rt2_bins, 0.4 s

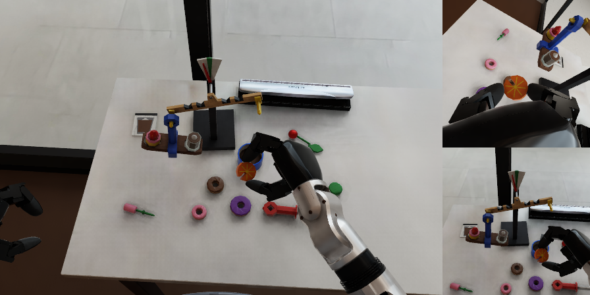R 308 -48 101, 12 80 -59, 90 16 40, 32, tips -13 58 126, -14 98 123, -48 37 56. L 199 302 120, 14 -59 -80, 99 10 11, 34, tips 23 64 122, 27 107 128, 51 42 48. Camera 0 -6 709, 50 1 -86, 1 -100 -1

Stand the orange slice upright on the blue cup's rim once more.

0 141 119 117 50 58 139 255 128 128 128 128 128 128 128 128 128 127 129 128 128 130 129 176 128 128 128 128 128 128 128 128 128
